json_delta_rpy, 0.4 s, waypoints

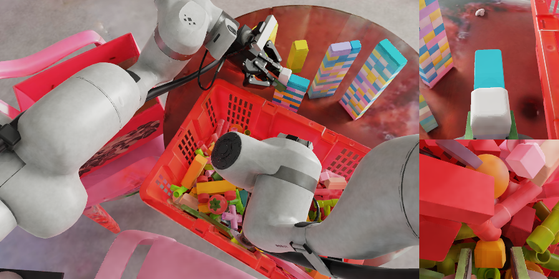R 285 -242 61, -2 -52 -86, -42 -77 48, 36. L 541 -193 175, -33 -81 -49, -93 37 1, 24. Camera 102 -74 878, 37 6 -93, 6 -100 -4

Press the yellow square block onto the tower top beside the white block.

{"right": {"position": {"x": -0.7, "y": -7.6, "z": -8.4}, "rotation": {"roll": 0.0, "pitch": 0.2, "yaw": 0.1}, "grip": 0.39}, "left": {"position": {"x": 0.0, "y": 0.0, "z": -4.1}, "rotation": {"roll": 0.4, "pitch": -0.3, "yaw": 0.0}, "grip": 0.00}}
